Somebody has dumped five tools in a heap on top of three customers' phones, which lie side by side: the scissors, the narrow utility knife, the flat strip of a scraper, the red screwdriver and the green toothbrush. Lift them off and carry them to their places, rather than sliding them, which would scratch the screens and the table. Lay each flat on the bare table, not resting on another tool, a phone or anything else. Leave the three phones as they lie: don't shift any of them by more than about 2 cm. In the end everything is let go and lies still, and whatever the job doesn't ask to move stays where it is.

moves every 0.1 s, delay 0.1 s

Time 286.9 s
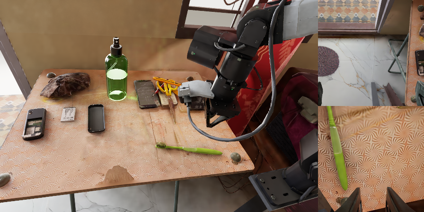C543 R542582330503600500510500600027 L373524314485588545597504525098

R491489534499497506500
R488488532499496507500
R486488535499495508500
R485488543499496508500
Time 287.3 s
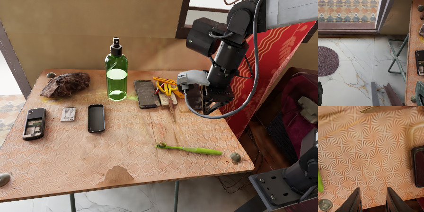C543 R541582341503600499510500600027 L373524314485588545597504525098

R487489534499497508500
R487489533499497508500
R486488535499496508500
R485487543499497509500
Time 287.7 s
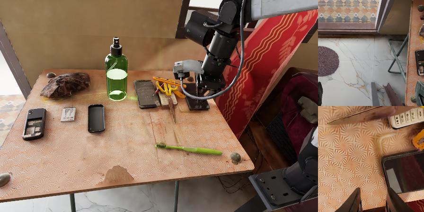C543 R539582353499600499509501600027 L373524314485588545597504525098

R488488534499497508500
R490490532498497507500
R490491530498497507500
R489491533498497507500
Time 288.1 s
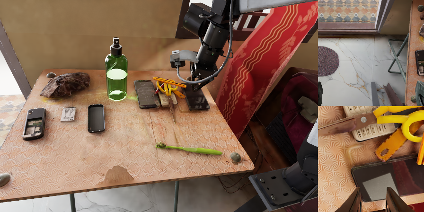C543 R536581366495600500508500600027 L373524314485588545597504525098

R492491529498498507500
R494490517498498506500
R494492512498498505500
R494494510498498504500
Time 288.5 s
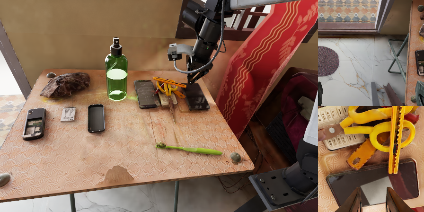C543 R535582375493600500507500600027 L373524314485588545597504525098

R494495512498499504500
R496495512498499504500
R497494511498500504500
R496493510498500504500
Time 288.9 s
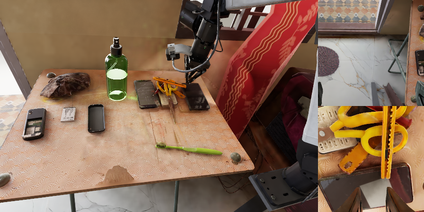C543 R534583378493600500506501600027 L373524314485588545597504525098

R495493510498500505500
R496493509498499505500
R497492507498499504500
R497491504498500504500
